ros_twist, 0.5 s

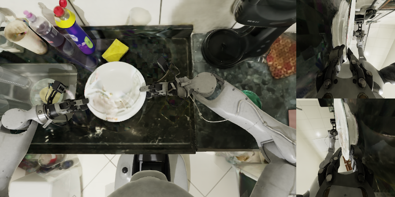R 435 39 229, 0 96 -29, -1 -29 -96, 25. L 388 281 222, 34 -92 -22, 8 -21 98, 6. Camera 294 0 857, 17 3 -99, 1 -100 -3

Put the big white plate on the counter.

right_twist: {linear: {x: -0.001, y: 0.016, z: -0.001}, angular: {x: -0.04, y: -0.01, z: 0.00}}
right_gripper: {position: 0.024}
left_twist: {linear: {x: 0.000, y: 0.001, z: 0.000}, angular: {x: 0.00, y: 0.00, z: 0.00}}
left_gripper: {position: 0.000}
